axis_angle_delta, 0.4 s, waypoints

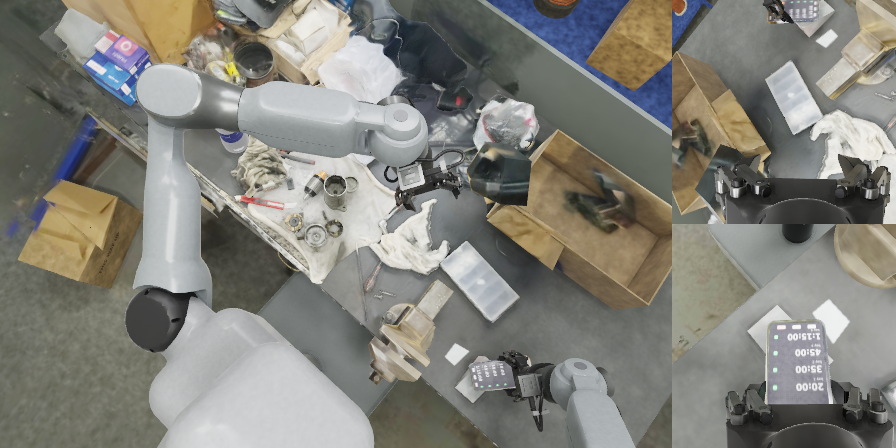R 371 -384 91, -8 9 -99, 64 77 2, 72. L 499 15 390, 17 -41 -90, -74 55 -39, 89. Camera 145 -20 1322, 19 17 -97, 66 -75 0

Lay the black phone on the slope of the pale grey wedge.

right position: -1.7 1.0 -0.6; rotation: -0.09 -0.20 0.98 17.3; gripper: 5.6
left position: 0.0 0.0 0.0; rotation: -0.78 0.23 0.58 0.6; gripper: 8.9
